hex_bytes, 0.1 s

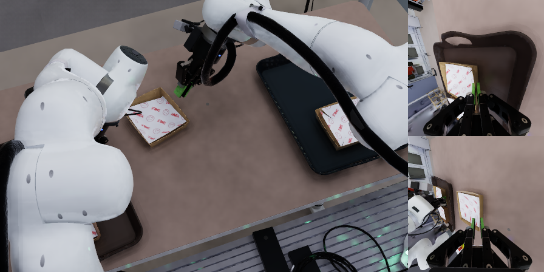R -51 1062 819, -51 77 -38, 61 64 46, 17. L -322 1101 637, -51 81 -28, 72 58 38, 7. Camera 1134, 1 84 54, 100 -1 0

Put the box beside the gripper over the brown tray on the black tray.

7FB81786D800800800CD28047FF7E6800800800CE5
